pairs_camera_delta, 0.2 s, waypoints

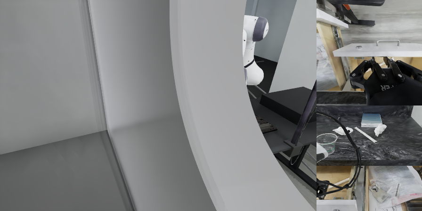R 223 293 997, -1 87 49, 39 46 -80, 40. Camera 685, 0 -87 -49

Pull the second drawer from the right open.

position x=+57 y=-19 z=+25 rotation rx=+0.8 ry=+1.0 rz=-2.8 grip=+1
